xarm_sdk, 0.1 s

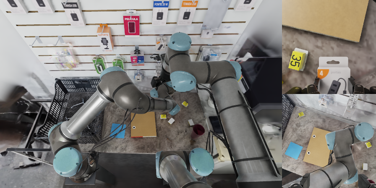R 340 -151 526, 12 4 -99, 31 -95 0, 88. L 500 -230 51, 0 2 -100, 97 25 0, 53. Camera -128 -32 1162, 55 0 -83, 0 -100 0
right.set_servo_cartesian([339.9, -150.8, 526.3, 179.9, -7.1, 17.9])
right.set_gripper_position(850)
left.set_servo_cartesian([499.6, -230.1, 50.6, 180.0, -1.1, 104.7])
left.set_gripper_position(517)

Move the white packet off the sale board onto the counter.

right.set_servo_cartesian([339.9, -150.8, 526.1, 179.9, -7.1, 18.0])
left.set_servo_cartesian([499.4, -229.8, 47.6, 180.0, -1.0, 104.7])
left.set_gripper_position(121)
